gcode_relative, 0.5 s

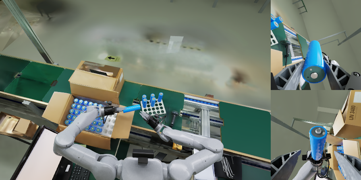R 401 19 333, 54 82 20, 24 7 -97, 63. L 413 143 346, 18 -98 -6, -32 -12 94, 39. Camera -82 30 1354, 56 4 -83, 6 -100 0

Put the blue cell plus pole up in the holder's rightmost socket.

T1 G91 G1 X0.3 Y0.6 Z0.2 A-0.1 B0.0 C0.0 S62.9
T2 G91 G1 X0.8 Y0.7 Z0.9 A0.2 B-0.2 C0.0 S0.0
